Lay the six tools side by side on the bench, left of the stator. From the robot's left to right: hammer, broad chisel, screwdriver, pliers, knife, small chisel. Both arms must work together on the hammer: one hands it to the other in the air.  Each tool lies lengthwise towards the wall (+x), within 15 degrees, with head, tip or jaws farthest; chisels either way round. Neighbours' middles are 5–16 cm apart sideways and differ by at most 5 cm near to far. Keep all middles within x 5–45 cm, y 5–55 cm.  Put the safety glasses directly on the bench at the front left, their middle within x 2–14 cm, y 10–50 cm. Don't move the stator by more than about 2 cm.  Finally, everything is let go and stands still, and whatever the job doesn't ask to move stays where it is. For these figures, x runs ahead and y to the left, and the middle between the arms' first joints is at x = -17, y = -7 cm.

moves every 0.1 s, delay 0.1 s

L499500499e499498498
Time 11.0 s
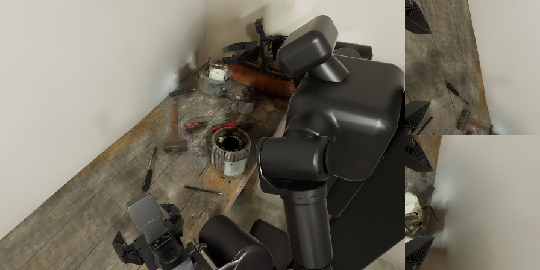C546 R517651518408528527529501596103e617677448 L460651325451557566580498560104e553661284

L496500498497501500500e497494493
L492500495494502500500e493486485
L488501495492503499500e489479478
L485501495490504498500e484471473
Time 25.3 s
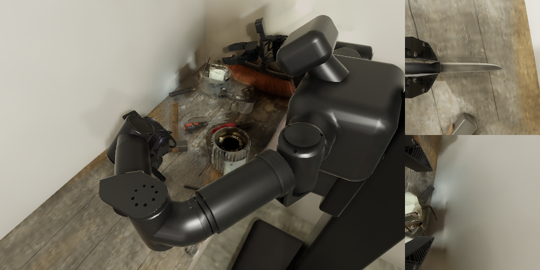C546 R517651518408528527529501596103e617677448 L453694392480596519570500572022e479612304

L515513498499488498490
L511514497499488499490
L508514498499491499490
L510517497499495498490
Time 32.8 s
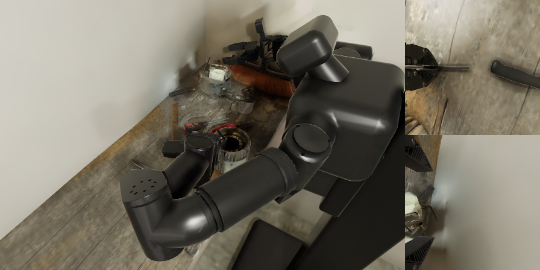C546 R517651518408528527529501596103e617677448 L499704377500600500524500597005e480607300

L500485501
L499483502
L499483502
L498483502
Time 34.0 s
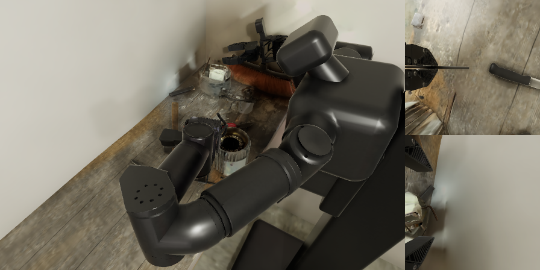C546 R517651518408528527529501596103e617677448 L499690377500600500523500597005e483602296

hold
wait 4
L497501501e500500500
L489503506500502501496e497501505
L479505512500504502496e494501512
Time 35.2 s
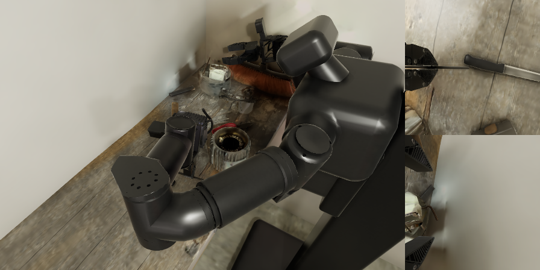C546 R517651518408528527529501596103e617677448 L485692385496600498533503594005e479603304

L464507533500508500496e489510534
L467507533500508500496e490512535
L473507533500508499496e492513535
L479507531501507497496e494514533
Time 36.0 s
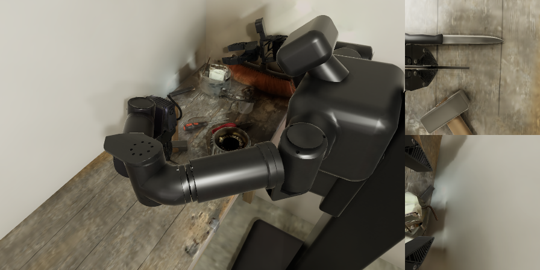C546 R517651518408528527529501596103e617677448 L463695406499600500552501586005e473611327

L501503505e500504505
L502503501
L501502500
L501502500
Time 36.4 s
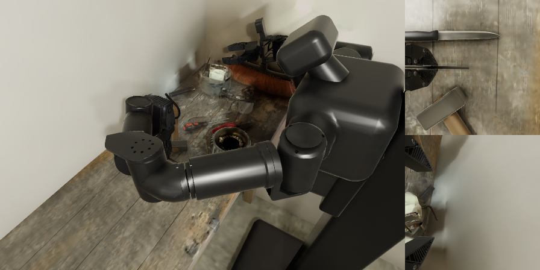C546 R517651518408528527529501596103e617677448 L463696408500600500552500585005e473612330

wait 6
L500505500
L500511500
L501514499
L501515498
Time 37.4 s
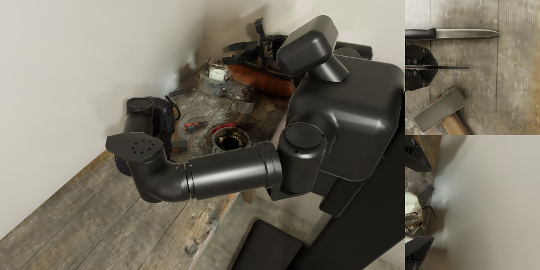C546 R517651518408528527529501596103e617677448 L463699409499600500553500585005e473613330

L501514498
L501512498
L501510499
L500509499
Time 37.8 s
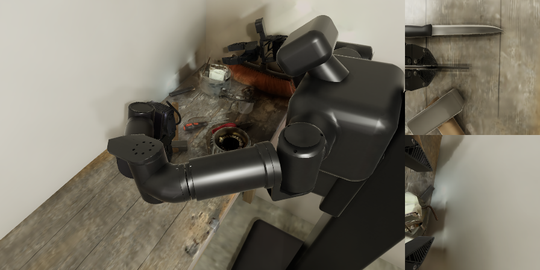C546 R517651518408528527529501596103e617677448 L463703409500600500553500585005e473615331

L500506499500500500520
L500503499500500500520e499496501
L501501498500500500517e499495501
L499501497499500500507
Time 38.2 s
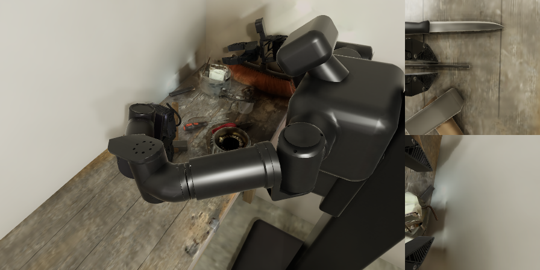C546 R517651518408528527529501596103e617677448 L463705409500600501553499585020e473615331

L499501498
L499501498
L500501498
L500501498
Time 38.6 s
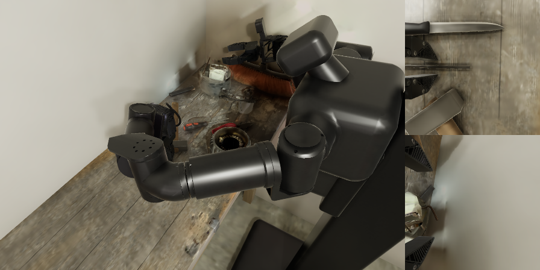C546 R517651518408528527529501596103e617677448 L463705409500600501553499585024e473614331

L500495498
L500490499
L499485501
L499483502
L499483503
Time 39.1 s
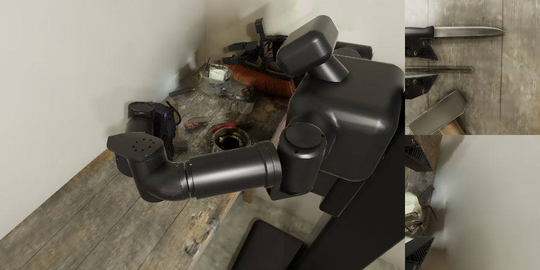C546 R517651518408528527529501596103e617677448 L463702407500600499553501585024e473613330

L499483504
L500482503501500500536
L500482503501500500536
L499482503501500500527
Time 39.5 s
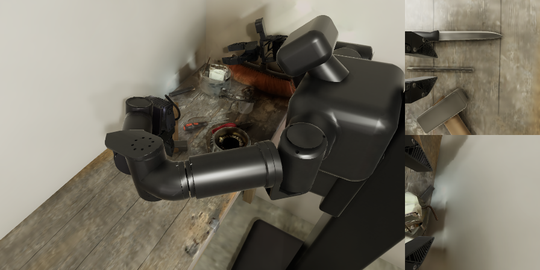C546 R517651518408528527529501596103e617677448 L463696407500600499552501585041e473611330

L499483503501500500510
L499488503e499489500
L500494503e500491500
L499497502
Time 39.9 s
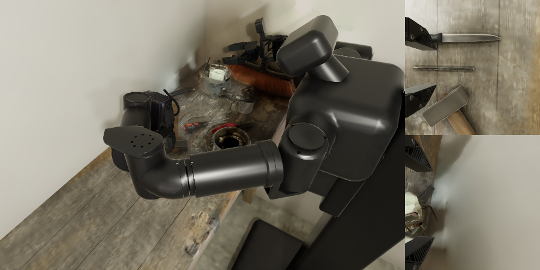C546 R517651518408528527529501596103e617677448 L463692408501600499552500585059e472608329

L501497503
L501498503
L501498503
L501498502
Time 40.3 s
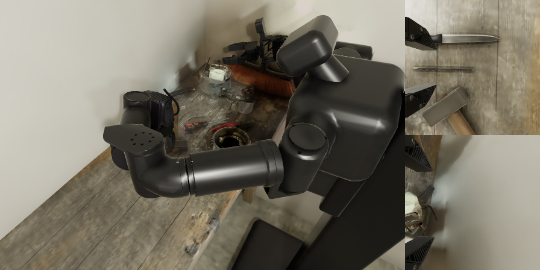C546 R517651518408528527529501596103e617677448 L463692408500600499552500585059e472607329

L500498502
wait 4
L500500502501501501500e500500499
L500501506502502501500e500500501
L500502512504503502500e500500503
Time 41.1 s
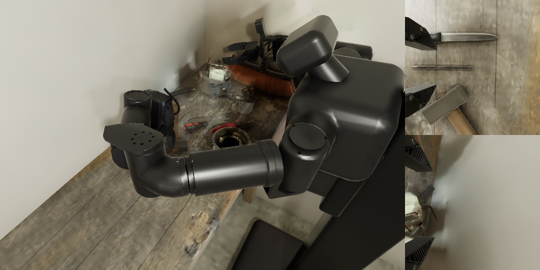C546 R517651518408528527529501596103e617677448 L463691409500600501553499585059e472607330

L500502519506505503500e500500505
L502502524508507504500e500500507
L504502530509509504500e500500509
L506502535510511504500e500500512
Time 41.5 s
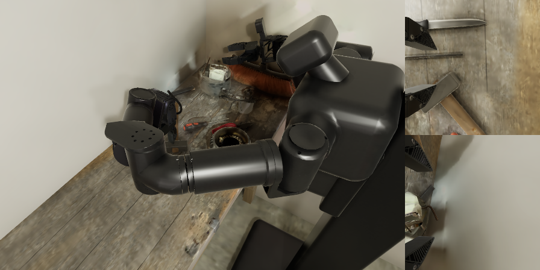C546 R517651518408528527529501596103e617677448 L463692417496599511559494580059e472607332

L508501539512513504500e500500513
L511499541512515505500e500500513
L515498542512517505500e501500515
L523496545513519504500e501500516
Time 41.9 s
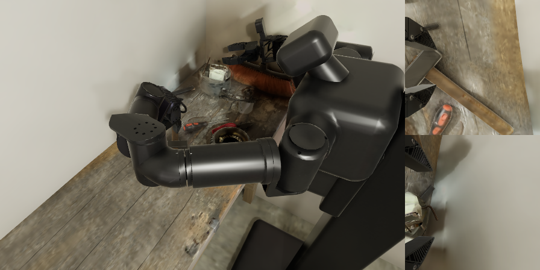C546 R517651518408528527529501596103e617677448 L465692434493595529574486566059e472607337

L527496543513521503500e501501516
L532495542512523503500e502501517
L536496538511524503500e502501518
L541496534510525502500e503501518
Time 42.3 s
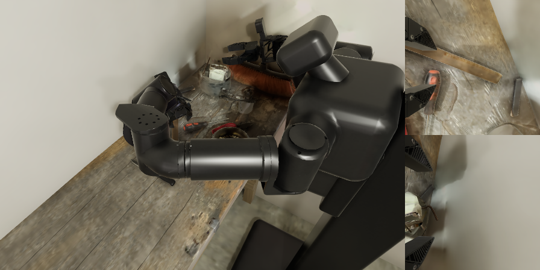C546 R517651518408528527529501596103e617677448 L476689452500588548591480536059e473607344

L545497528509527502500e503501518
L548497523507528502500e504501519
L549499516505528501500e505501519
L548500511504528501500e505501519
